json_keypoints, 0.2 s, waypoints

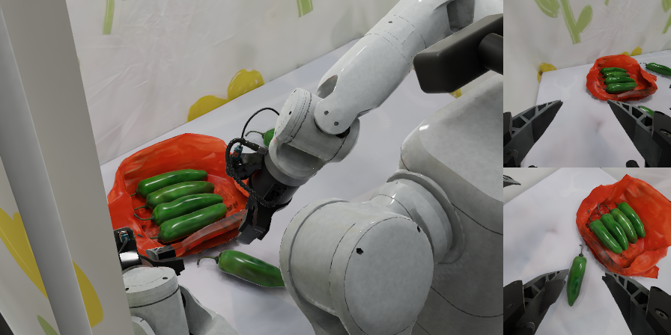R 326 83 107, 32 26 -91, 65 -76 2, 61. L 358 296 141, 78 -23 -58, -29 -96 -2, 79. Camera -296 558 1035, 55 -43 -71, -61 -79 0
{"right": {"points": [287.4, 52.4, 216.4, 298.9, 113.9, 106.2, 352.2, 52.3, 107.5]}, "left": {"points": [263.7, 323.1, 210.4, 343.5, 248.7, 140.1, 372.1, 343.3, 142.0]}}

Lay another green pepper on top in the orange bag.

{"right": {"points": [249.4, 56.7, 202.3, 264.0, 118.8, 92.6, 307.2, 48.7, 89.6]}}
